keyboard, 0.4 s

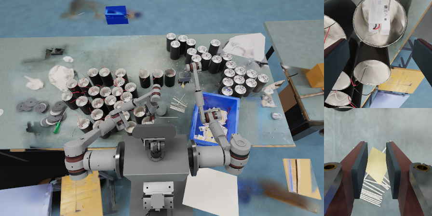R 158 1214 860, 0 96 29, 100 -2 5, 19. L -105 1164 547, -21 97 -10, 40 -1 -91, 64. Camera 1414, -1 88 47, 100 1 0

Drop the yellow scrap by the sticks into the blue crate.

R> d59 r66 s63 k6 q13 l2 x4
